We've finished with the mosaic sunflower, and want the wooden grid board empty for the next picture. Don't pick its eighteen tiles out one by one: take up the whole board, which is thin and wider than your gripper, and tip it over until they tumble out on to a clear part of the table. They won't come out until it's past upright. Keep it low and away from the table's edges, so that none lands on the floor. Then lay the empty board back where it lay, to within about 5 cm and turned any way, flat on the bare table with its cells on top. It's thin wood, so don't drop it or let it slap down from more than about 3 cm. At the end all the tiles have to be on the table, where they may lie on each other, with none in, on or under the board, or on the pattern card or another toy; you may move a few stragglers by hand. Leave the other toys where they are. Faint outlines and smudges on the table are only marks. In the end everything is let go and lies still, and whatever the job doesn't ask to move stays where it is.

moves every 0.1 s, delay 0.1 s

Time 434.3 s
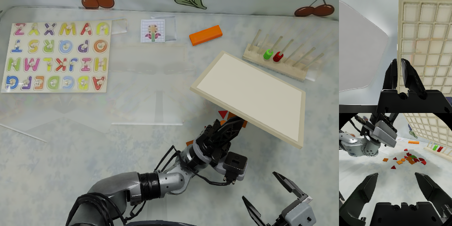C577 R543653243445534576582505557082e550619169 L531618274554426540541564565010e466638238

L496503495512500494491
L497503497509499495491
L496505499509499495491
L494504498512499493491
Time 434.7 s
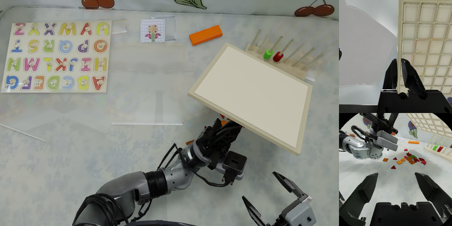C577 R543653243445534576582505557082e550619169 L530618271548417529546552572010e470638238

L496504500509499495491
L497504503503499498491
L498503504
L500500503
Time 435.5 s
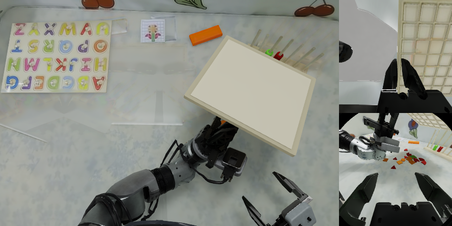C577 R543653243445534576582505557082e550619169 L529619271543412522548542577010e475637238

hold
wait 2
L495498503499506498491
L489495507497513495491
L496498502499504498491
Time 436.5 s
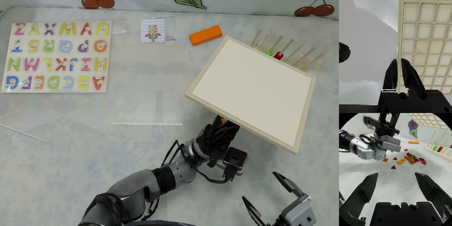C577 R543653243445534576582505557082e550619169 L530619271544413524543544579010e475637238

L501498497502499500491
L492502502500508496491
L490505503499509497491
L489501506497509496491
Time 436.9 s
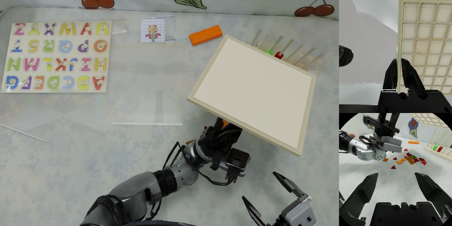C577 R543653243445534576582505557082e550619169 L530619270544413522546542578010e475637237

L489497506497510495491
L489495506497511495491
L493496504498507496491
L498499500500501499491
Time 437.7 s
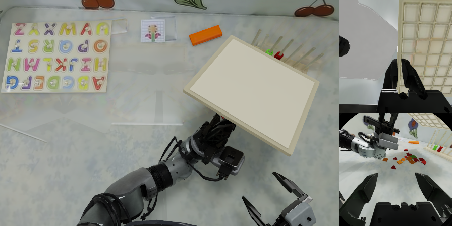C577 R543653243445534576582505557082e550619169 L528619271542412522553543573010e474637238

L502502499502494503491
L501502499501498502491
hold
L500500498
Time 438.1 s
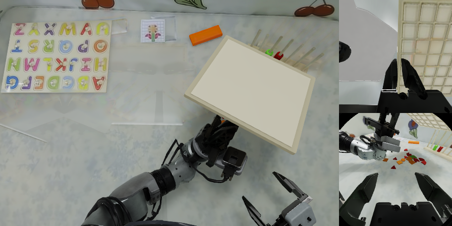C577 R543653243445534576582505557082e550619169 L529619271543412523548543577010e475638236

L500500498
hold
hold
hold
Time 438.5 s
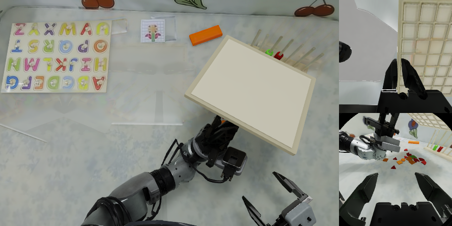C577 R543653243445534576582505557082e550619169 L529619271543412522548543577010e475638236

hold
hold
L500500501496499502491
L501499503493499504491
L503496505488500506491
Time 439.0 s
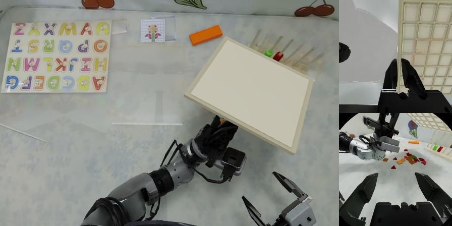C577 R543653243445534576582505557082e550619169 L529620272546415526545548575010e472639236

L506494506485501508491
L507495507482501509491
L509495508481501509491
L509496510481501509491
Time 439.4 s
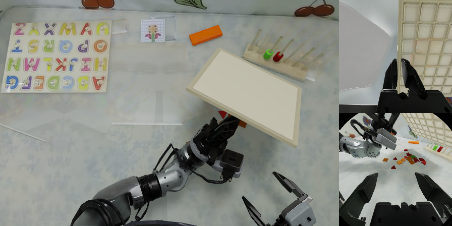C577 R543653243445534576582505557082e550619169 L531620275556429543538567563010e465640235

L508496511481501509491
L508493512482500509491
L509490513482500509491
L509484515482500509491
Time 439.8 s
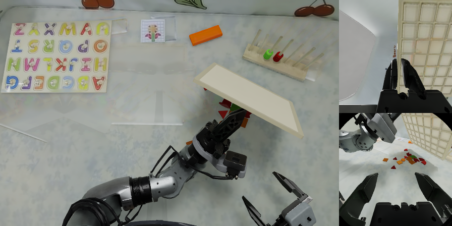C577 R543653243445534576582505557082e550619169 L534619279564448557528585545010e462639237

L508481516481500510491
L507480517481500510491
L506481518481499509491
L507485519480499509491
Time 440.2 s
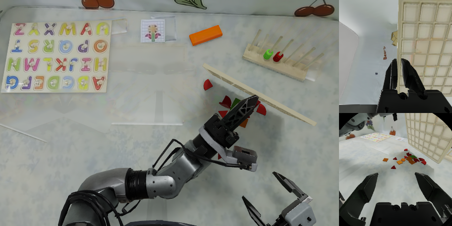C577 R543653243445534576582505557082e550619169 L538614284570472565515596525010e462635243

L506488520480498509491
L505491520480497509491
L503494520480496509491
L500497519480495509491
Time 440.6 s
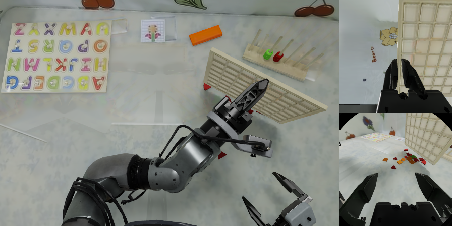C577 R543653243445534576582505557082e550619169 L541610289571497570502600502010e467628249

L496501519480494509491
L492504519480493509491
L491506518480493508491
L487508516479493508491
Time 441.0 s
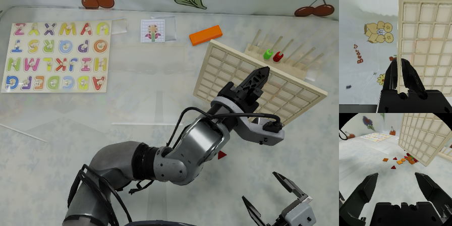C577 R543653243445534576582505557082e550619169 L540612294566520572490598482010e470622253

L484510515479493508491
L480512514479493507491
L478515513480492507491
L474517512480492506491
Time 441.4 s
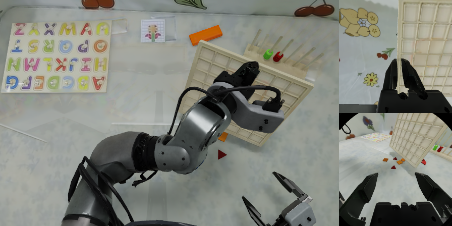C577 R543653243445534576582505557082e550619169 L535617298557547568481587455010e471617256

L472517510480492506491
L468519508480492506491
L466520506480492505491
L464522504480492504491
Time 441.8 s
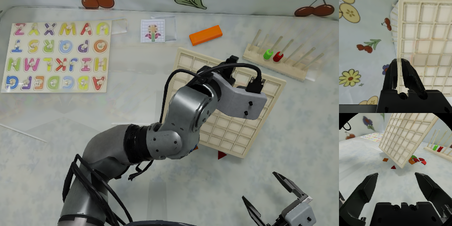C577 R543653243445534576582505557082e550619169 L524625300545567559478572434010e468615258

L464522503481492503491
L472517501486494502491
L473516500487495502491
L471518499487495502491
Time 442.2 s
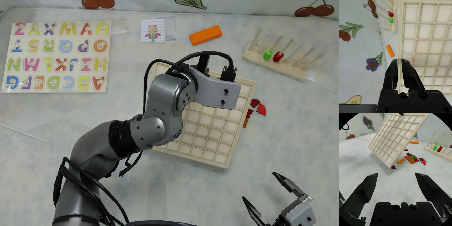C577 R543653243445534576582505557082e550619169 L514633300538579548480558421010e462615257

L469519499486495502491
L469520498487495501491e478495498
L468520497487494500491e476494497
L469522495487495500491
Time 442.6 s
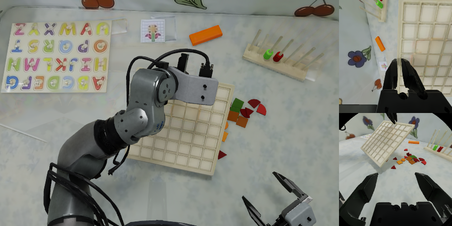C577 R543653243445534576582505557082e550619169 L503640300532586539483546413010e457616256

L473521493487496499491
L469521495488495500491
L468519496489494500491
L469519495489495500491
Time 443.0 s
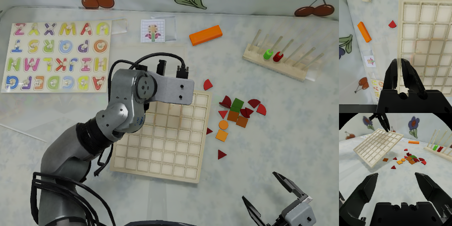C577 R543653243445534576582505557082e550619169 L491651297528593526488530405010e449616254

L468519495489495499491e481495493
L468519495489495499491e482494493
L467521493489495499491
L471521492489496498491
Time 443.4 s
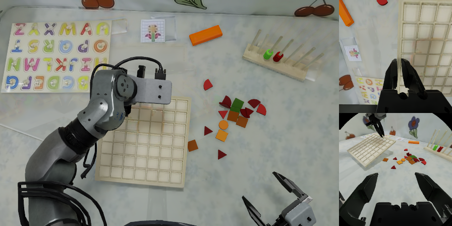C577 R543653243445534576582505557082e550619169 L480659295525596515493517402010e443617251

L469520493490495498491
L472516495492495498491
L475513496493495498491
L479509497495496498491
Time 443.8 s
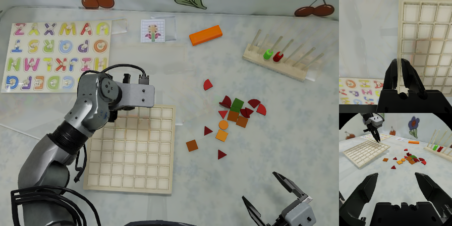C577 R543653243445534576582505557082e550619169 L470667292524597506497506400010e440618248

L483507498495496498491
L485504499496497498491e495494500
L487503499497497498491e496493500
L490502499498498498491
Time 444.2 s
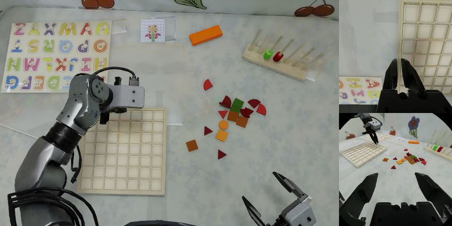C577 R543653243445534576582505557082e550619169 L465670291524597501499502400010e439618247

L495503501498498499491
L496503502
L497504502
L497503503
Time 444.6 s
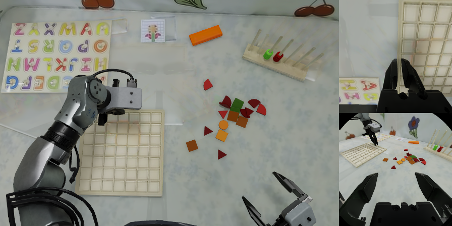C577 R543653243445534576582505557082e550619169 L465672290524597500499500400010e439617248

L497502502
L497502502
L498501502
L498501502
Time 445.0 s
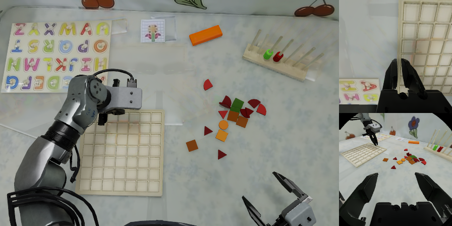C577 R543653243445534576582505557082e550619169 L465672290524597499499499400010e439618248

L498501502
L498501502
L498501501
L498501501
L497502501501498499514
L497501501501497499511
L498500501500498499508
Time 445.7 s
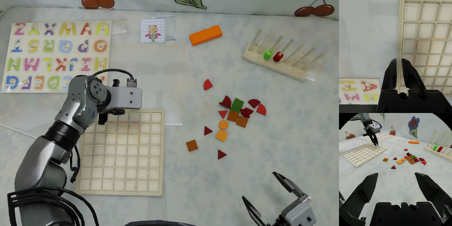C577 R543653243445534576582505557082e550619169 L465673291525597502499502400020e439618248

L497500498
L497500499
hold
L498490500500499500511
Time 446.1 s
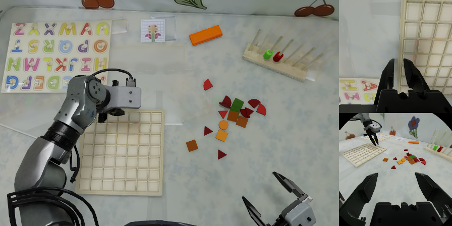C577 R543653243445534576582505557082e550619169 L464673291525597501500501400020e439617247

L499480500500499500511
L499460501501500499526
L500443504502501499521
L500457504502501499511
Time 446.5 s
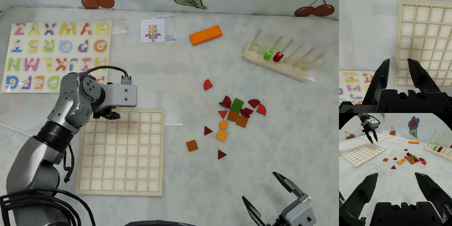C577 R543653243445534576582505557082e550619169 L462662290524597500502499400049e437614247

L504479502
L504494502
L503495503
L502495504
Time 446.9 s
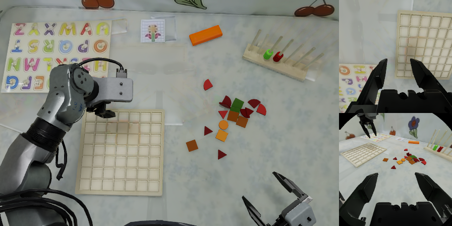C577 R543653243445534576582505557082e550619169 L462658290524597499502498400050e435611248

L503495504
L501496504
L501497502
L501498501
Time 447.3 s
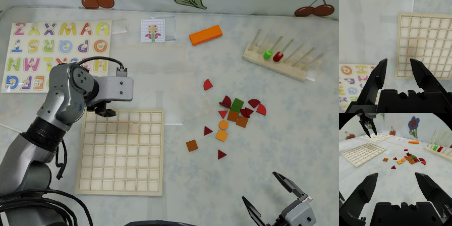C577 R543653243445534576582505557082e550619169 L463657291525597500501500400050e435611248

hold
hold
hold
hold
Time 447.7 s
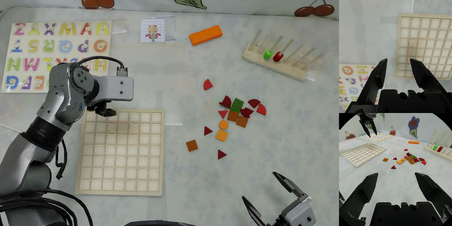C577 R543653243445534576582505557082e550619169 L463657291525597500501500400050e435611248

hold
hold
hold
hold
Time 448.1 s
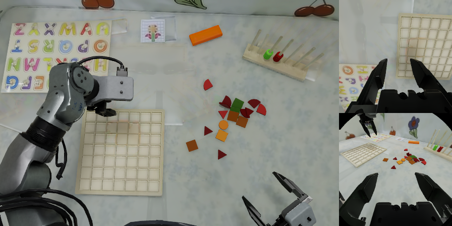C577 R543653243445534576582505557082e550619169 L463657291525597500501500400050e435611248

hold
hold
hold
hold
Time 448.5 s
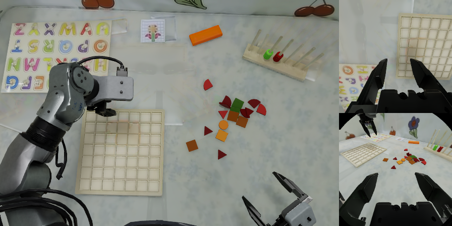C577 R543653243445534576582505557082e550619169 L463657291525597500501500400050e435611248

hold
hold
hold
hold
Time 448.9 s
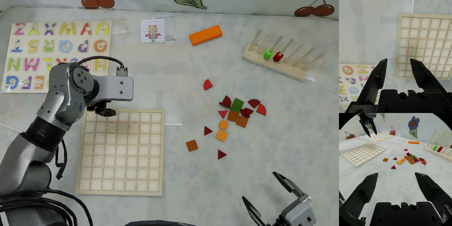C577 R543653243445534576582505557082e550619169 L463657291525597500501500400050e435611248

done
